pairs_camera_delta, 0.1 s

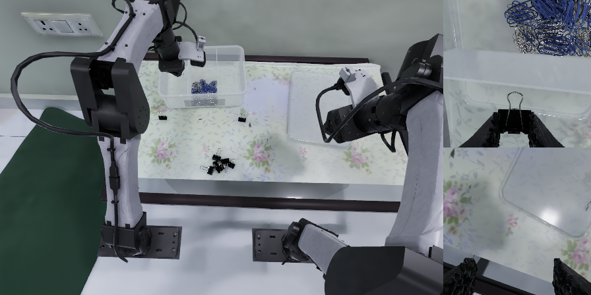R 264 -51 517, -10 5 99, 95 -29 11, 58. L -139 -243 721, 5 23 97, 6 97 -24, 23. Camera 662, 0 -38 -93

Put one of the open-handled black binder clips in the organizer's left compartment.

R: position x=+0 y=+0 z=+0 grip=+1 | L: position x=-2 y=-1 z=+32 rotation rx=+1.2 ry=+1.3 rz=+0.0 grip=-6
